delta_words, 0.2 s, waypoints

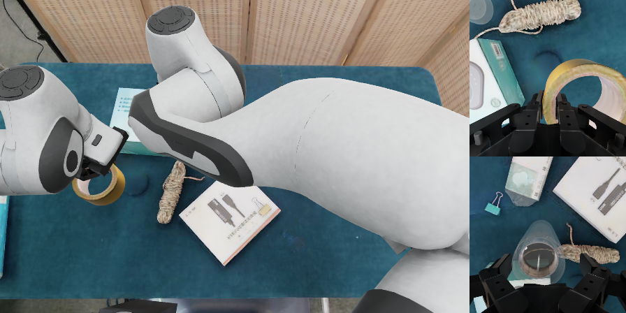R -86 658 325, -1 100 -3, -11 -4 -99, 85. L -286 676 244, 0 100 0, -39 0 -92, 14. Camera 835, 2 93 36, 100 -2 0

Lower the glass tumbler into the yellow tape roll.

R right 1 down 2 away 9 tipaway 1 open 1 L right 0 tipaway 0 close 14
